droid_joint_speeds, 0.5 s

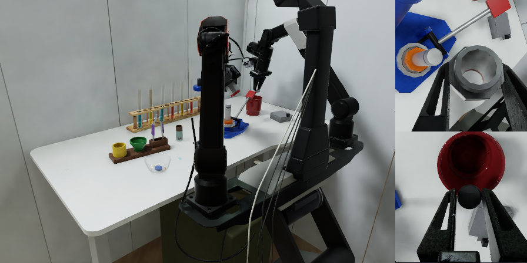R joints -2 128 -112 57 1 -5, 446 -342 139, 21 1 -98, 4 -100 0, 23. L joints -45 115 -79 -2 -12 -34, 340 -59 210, 38 -71 -59, -40 -71 59, 42. Camera -496 756 501, 73 -57 -39, -61 -79 0

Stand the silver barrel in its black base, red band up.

[0.00, 0.00, 0.00, 0.00, 0.00, 0.00, 0.83, 0.15, -0.06, 0.06, 0.05, -0.46, -0.51, 0.68]
